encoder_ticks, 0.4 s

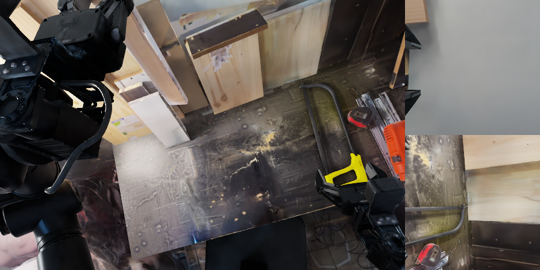R joints 24 -22 -13 -157 -53 73 -27, 355 -216 210, 81 15 -57, 18 -98 0, 107. L joints -73 39 -25 -111 114 57 84, 555 200 625, 98 3 -19, 3 -100 0, 52. Camera 306 -3 852, 19 22 -96, 4 -98 -22
2322,1793,1895,264,1442,2875,1744,107,1219,2486,1759,785,3347,2697,3004,52

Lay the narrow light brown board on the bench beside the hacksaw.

2346,1767,2070,292,1616,2683,1696,107,1257,2481,1693,713,3324,2621,2993,11
